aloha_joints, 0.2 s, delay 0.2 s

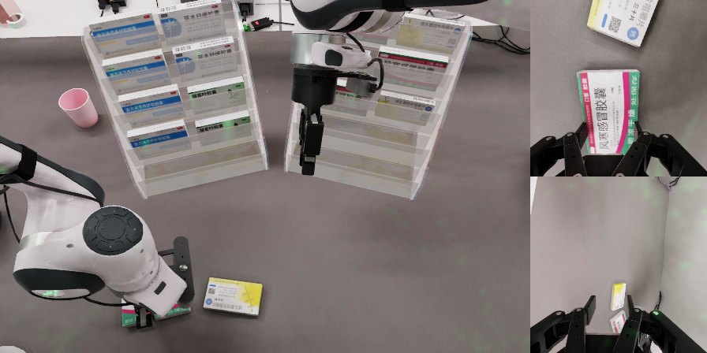R joints 26 33 18 -87 20 92 131, 349 -53 218, -64 8 -76, -77 0 64, 50. L joints -10 9 -43 -164 31 159 -6, 154 270 15, -4 16 -99, -97 -22 0, 69. Camera -23 2 799, 52 3 -86, 0 -100 -4
[-0.170, 0.160, -0.756, -2.855, 0.533, 2.771, -0.106, 0.78, 0.457, 0.583, 0.312, -1.514, 0.351, 1.606, 2.284, 0.56]

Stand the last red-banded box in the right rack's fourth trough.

[-0.081, 0.034, -0.928, -2.877, 0.227, 2.730, 0.110, 0.77, 0.457, 0.580, 0.311, -1.518, 0.351, 1.608, 2.287, 0.56]
